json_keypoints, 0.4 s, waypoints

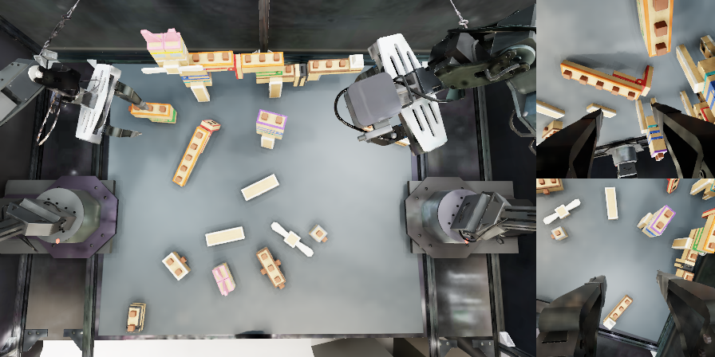R 145 -150 374, -7 39 -92, 92 39 9, 48. L 206 267 161, -6 -42 -91, 96 -26 6, 48. Camera 0 0 850, 11 -2 -99, 0 -100 2
{"right": {"points": [154.1, -196.2, 483.9, 114.0, -163.2, 370.4, 176.4, -136.5, 376.6]}, "left": {"points": [212.2, 317.4, 270.3, 238.4, 258.2, 163.6, 172.7, 276.2, 159.4]}}

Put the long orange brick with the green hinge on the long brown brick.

{"right": {"points": [153.7, -196.5, 484.1, 113.4, -163.5, 370.6, 176.5, -136.5, 377.0]}, "left": {"points": [235.3, 367.3, 234.4, 264.6, 305.7, 129.7, 195.2, 312.9, 129.3]}}
